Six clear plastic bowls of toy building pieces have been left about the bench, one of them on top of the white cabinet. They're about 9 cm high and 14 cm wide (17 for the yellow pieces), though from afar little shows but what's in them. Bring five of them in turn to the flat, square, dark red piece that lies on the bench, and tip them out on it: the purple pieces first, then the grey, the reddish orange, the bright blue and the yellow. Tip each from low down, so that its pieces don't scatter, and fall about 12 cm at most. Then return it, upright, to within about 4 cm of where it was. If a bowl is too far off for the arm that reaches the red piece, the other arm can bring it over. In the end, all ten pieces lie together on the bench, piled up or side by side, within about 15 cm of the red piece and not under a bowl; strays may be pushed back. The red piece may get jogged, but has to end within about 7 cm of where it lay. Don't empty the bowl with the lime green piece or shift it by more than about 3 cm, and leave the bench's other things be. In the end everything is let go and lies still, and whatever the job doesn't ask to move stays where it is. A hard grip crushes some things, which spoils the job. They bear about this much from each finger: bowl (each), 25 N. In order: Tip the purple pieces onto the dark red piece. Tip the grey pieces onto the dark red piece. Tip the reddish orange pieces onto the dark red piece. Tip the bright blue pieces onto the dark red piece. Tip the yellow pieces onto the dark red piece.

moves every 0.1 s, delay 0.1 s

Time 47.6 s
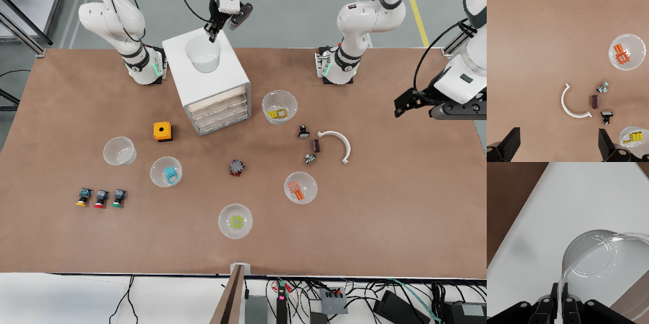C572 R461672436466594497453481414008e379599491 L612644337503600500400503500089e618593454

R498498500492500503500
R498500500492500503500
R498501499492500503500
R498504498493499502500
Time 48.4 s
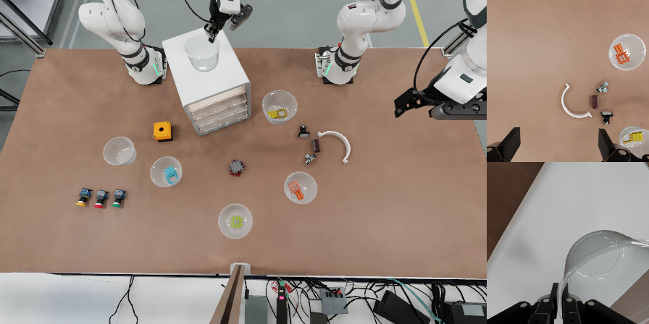C572 R461674438464593496454478414009e379600492 L612644337503600500400503500089e618593454

R498508496493500502500
R498508496493500502500
R498508496493500502500
R498508496493500502500
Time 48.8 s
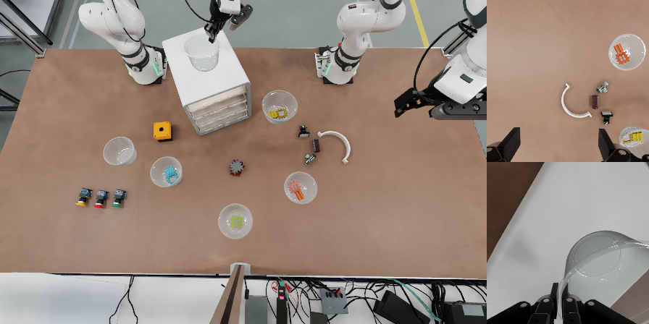C572 R461674438464593495453478414009e379600493 L612644337503600500400503500089e618593454

R498507495493499502500
R498507495494499502500
R498507495494499501500
R498507495494499501500
R498507495494499501500
R498507495494499501500
R498507495494499501500
R498507495494499501500
R498507495494499501526
R498506495494499501526
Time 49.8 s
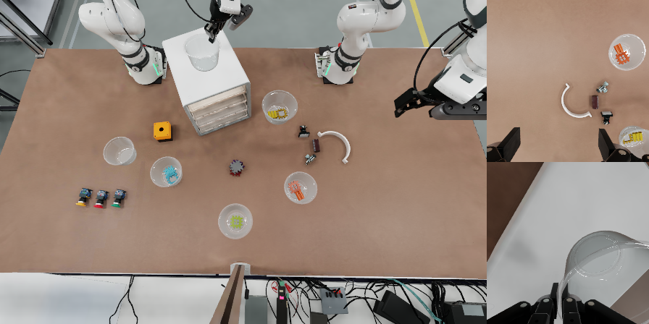C572 R461674438464593495453477414009e379600493 L612644337503600500400503500089e618593454

R503494497494499501525 L495506499500503499460
R511474500494499501513 L489511499499506499460
R518452500494498500500 L484517498499509498460
R520439498495498499500 L482522497498511498464
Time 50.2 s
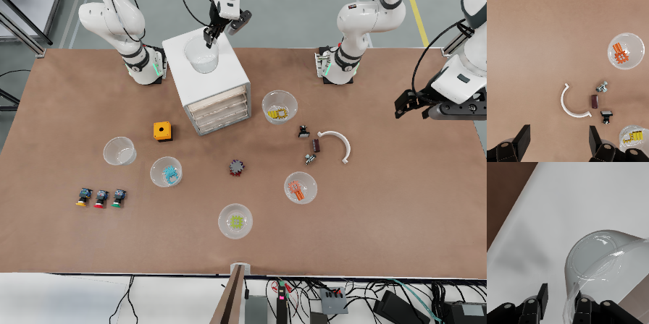C572 R459678437463593494454476415034e379600493 L612644337503600500400503501070e618593454

R519433496496498499500 L484523497498511498480
R508442484497495498500 L485524497498512497488
R496453473498492497500 L486524498497512497500
R486463464500490497500 L485524498497513496500
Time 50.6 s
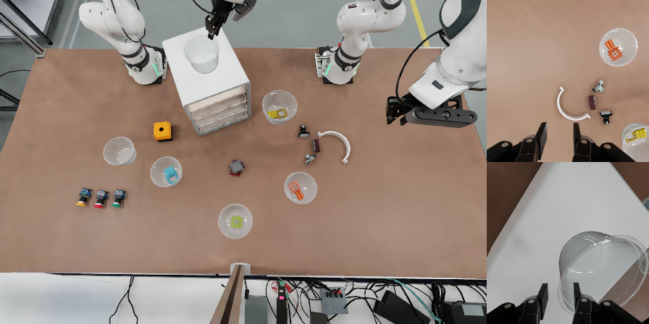C572 R463665434464593489456472414034e381600492 L604651335503600499401503513034e617593454

R487471472500492497500 L491518499497510496500
R485480472500491497500 L491519500497510496500
R483486470499489497500 L490520499497511496500
R479488464498487497500 L488523499497512495500
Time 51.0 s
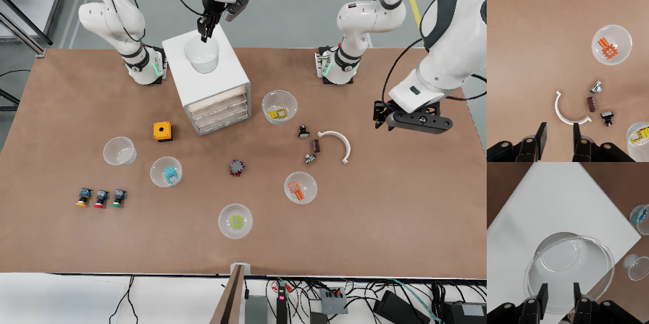C572 R459660426467594488460475412034e378599491 L600656334504600498402504521034e617593454

R482488471497490497500 L491519500497510496500
R481488469496490497500 L490520500497510496500
R479487468495489497500 L489521499497511496500
R475487463494488497500 L487524498497512495500
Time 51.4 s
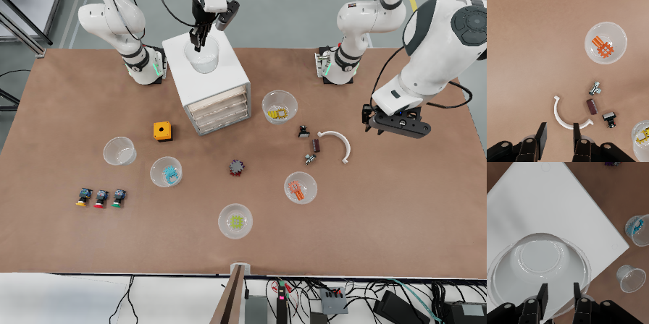C572 R453661416471595488467479408034e374597490 L595661334505600496405506530034e616593454

R478486471494491498500 L490520499497510496500
R477490471494491498500 L489522498497511496500
R477493470495490498500 L489524497497512496500
R475496466495488498500 L487527496497513496500
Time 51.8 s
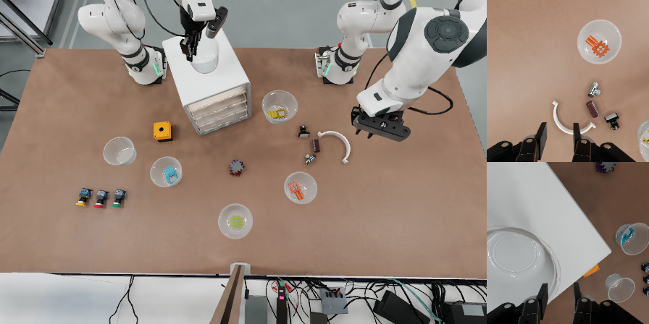C572 R446662405477596485475479405034e371597492 L590668334507600493409509541034e615593455

R480495473495491499500 L490523497498510496500
R481500474495491499500 L488524496498510496500
R482504474495490499500 L487525495497511496500
R479509471495489499500 L485528495497513496500
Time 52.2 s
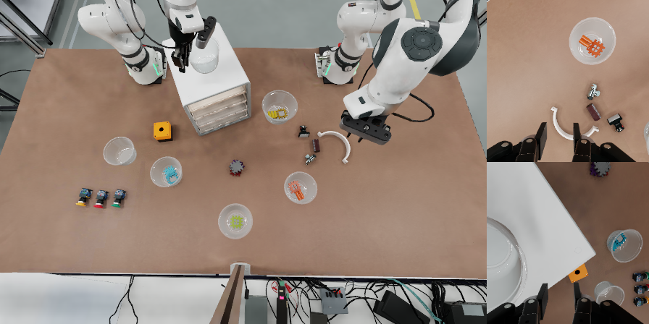C572 R439665395481597482482479404034e368597493 L585674333508599492414511549034e615593454

R483505477496492499500 L489523496497510497500
R483507477496492499500 L489524497497511497500
R484508475496491499500 L488525496497511497500
R482511472496490499500 L486528496497513496500
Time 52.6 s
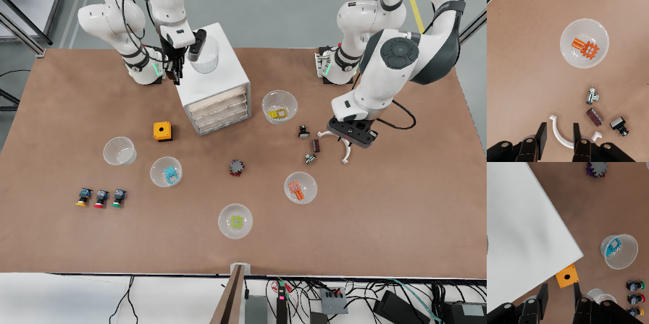C572 R433672387485597480488479403034e367597493 L580681332508599489419513557034e614593452

R486507478496492500500 L488524497498510497500
R486509478496491500500 L487525496498510497500
R488511475497491500500 L487526495497511497500
R486515471497490499500 L485529495497512496500
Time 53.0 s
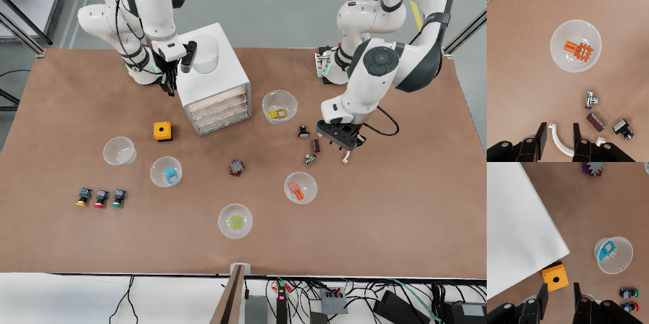C572 R427678380488597478494477403034e366597492 L576688332509599487425515565034e613594450

R491510476498492499500 L488524496497510497500
R492514475498491499500 L487525497498510497500
R494518472499491500500 L487526496497511497500
R493523468499490499500 L486529496497512497500
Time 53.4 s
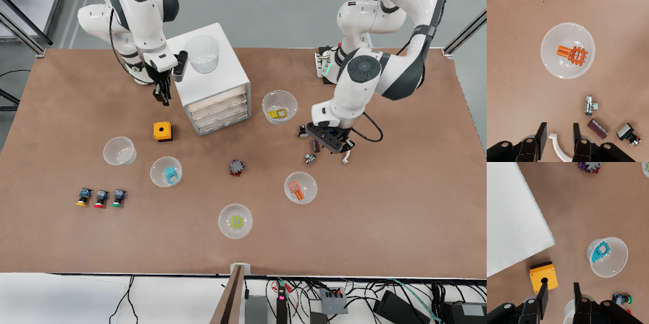C572 R421684374492597475499475403034e365596491 L572694331509598485431517570034e612595447

R497519473500492500500 L488524497498510498500
R496521471500492500500 L487526497498510498500
R496523470500492500500 L487526496497511497500
R494526466500491499500 L485529496497512497500
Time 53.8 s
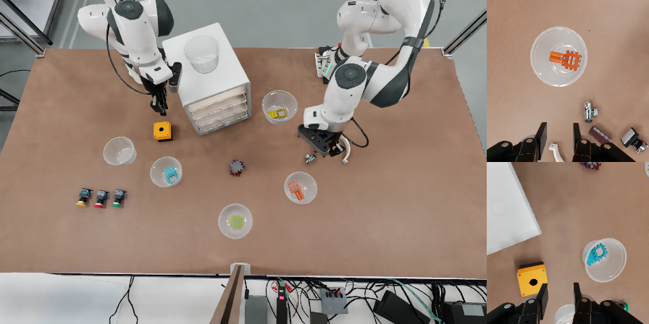C572 R417691368495596474505474403034e365595487 L567701330509598483438519576034e611596444

R496521471500492499500 L487524497498510498500
R496523470500492499500 L487525497498510498500
R496525468500492500500 L487526496498511497500
R494529466500491500500 L485529496497512497500
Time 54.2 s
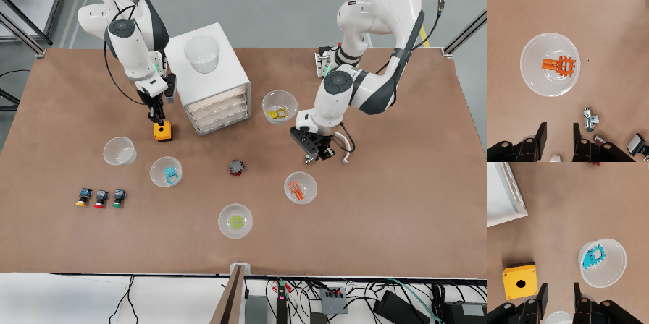C572 R412700362499596474510474404034e365593479 L563708330509598481446521581034e610597440

R497523470500493500500 L487525498498510498500
R497526469500493499500 L486525498498510499500
R497528468500492499500 L487525497498510498500
R495532466500492499500 L486527497497511498500
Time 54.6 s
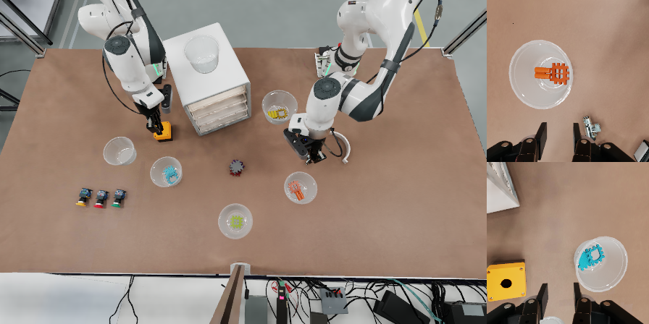C572 R408708355501596473515473405034e365592470 L559715329509597479454523586034e608599435

R498526471500493500500 L488522498498509498500
R499528472500493500500 L488522499498508499500
R501527473500493500500 L489520498498507499500
R501526473500494500500 L490518497498507499500
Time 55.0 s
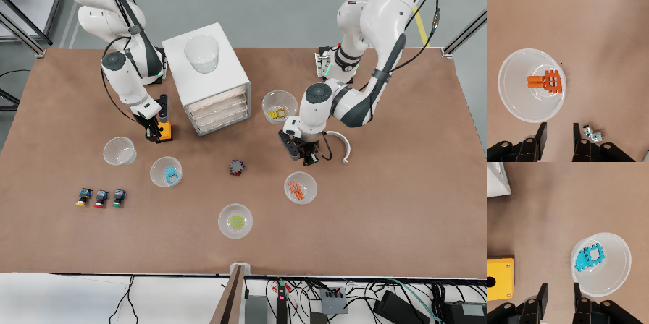C572 R404718349504596473520473406034e365592459 L555723328509597477462524589034e607601430

R502524474500494500500 L491516497498506499500
R504519476500495500500 L492513497498505499500
R506515477500495500500 L493511496498505499500
R507511477500496500500 L494510495498504499500
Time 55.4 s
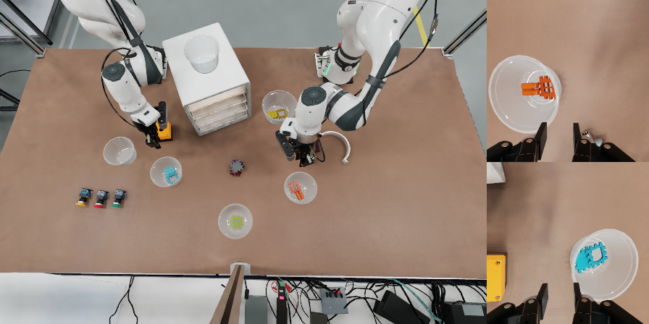C572 R401725347506596473523473407034e365593451 L553727329508597476466525591034e606603428

R507509477500496500500 L494508495498504499500
R507508478500496500500 L494508494498503500500
R507508478500496500500 L494508494498503500500
R507508478500496500500 L495508494498503500500
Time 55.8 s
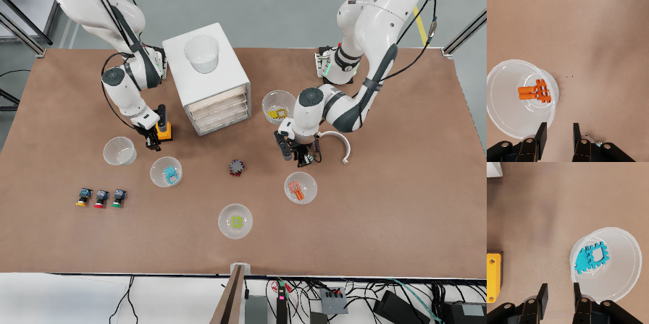C572 R400729345507596473524473407034e365594447 L551729329508597476470525592034e606604427

R507509478500496500500 L495508494498503499500
R508507479500496500500 L496506494498503499500
R509505481500497500500 L496504494
R510502482 L497502494
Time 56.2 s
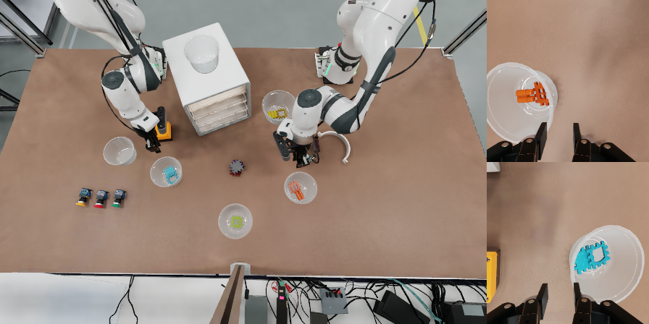C572 R399731344507596474525473407034e364594444 L551731329508597476472526592034e605604425

R510500482 L498502494
R510500483 L498501494
R510500483 L498502496
R509500485 L498502497
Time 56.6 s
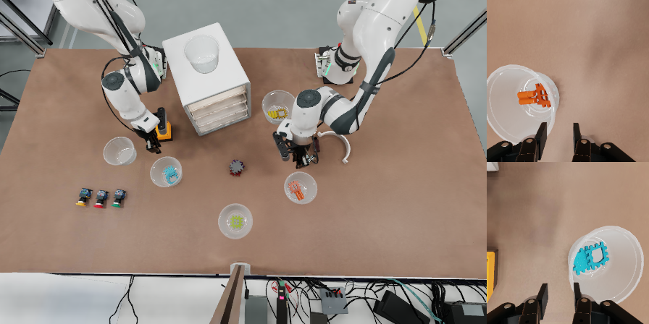C572 R400731343507596473526472407034e364595444 L550731328508596475473527592034e605605425

R507500488 L499501499
R504500492
R501499497
R499498501
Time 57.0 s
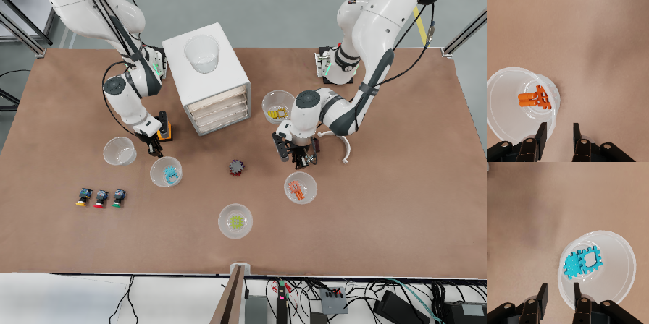C572 R402732339508596473528472408034e365596439 L550731327508596474473527593034e605605424

R499497503
R499497503
R499497503
R499497503
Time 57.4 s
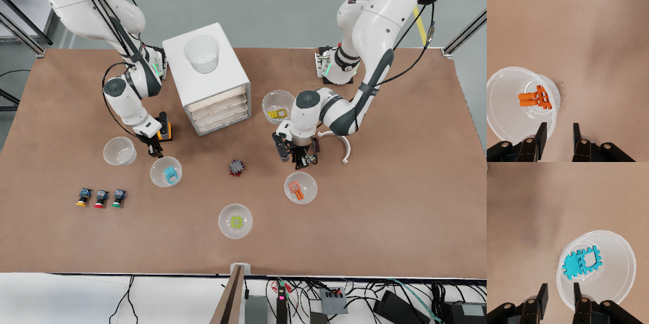C572 R402732339508596474527473408034e365596439 L550731327508596474473527592034e605605424

R499497503
R499497503
R499497503
R499497503
R499497503 L503508492
R499497503 L505516484
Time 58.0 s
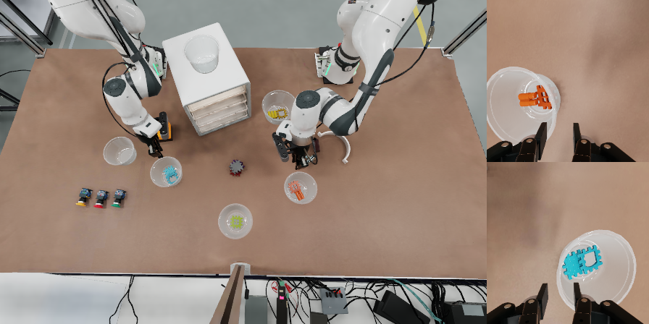C572 R402732339508596474527473408034e365596439 L550731327508596474473527592034e605606424

R499498503 L505528480
R500499503 L503539479
R500500503 L500542483
R501501502 L498540486
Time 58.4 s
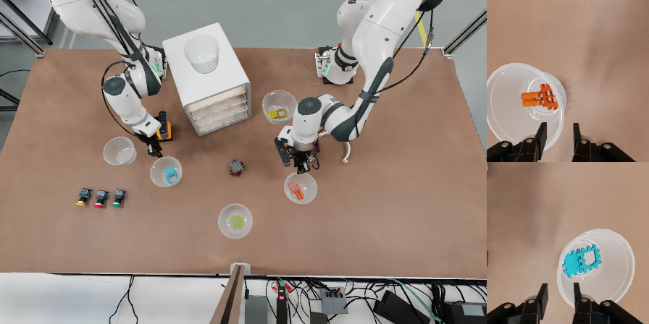C572 R402731339508596474527473408034e365596440 L553737323509596473473528592034e604608420

L497531489
L497523490
L497513492500500501473
L498507494500499500473
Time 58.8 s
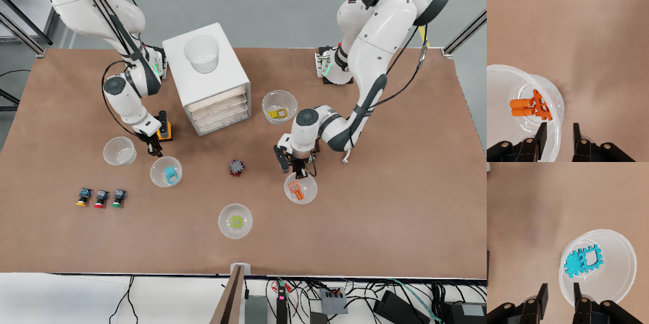C572 R402731340507596474527473408034e365596440 L553747320508596474473527592033e603613414

L498503496499499500475
L499502497499500500491
L499502498
L499502498
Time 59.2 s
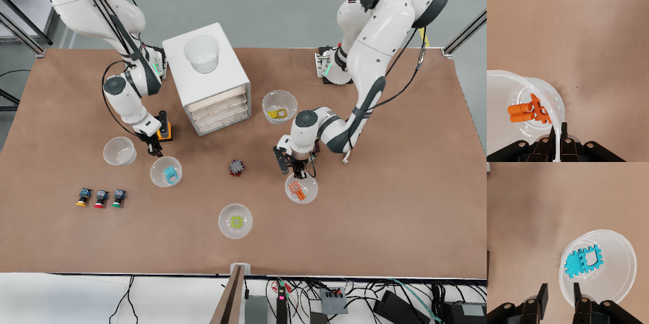C572 R402731340507596474527473408034e365596440 L552748320508596474473528592007e602614413

L500498498
L499494499
L499484499
L499475500
L500465502
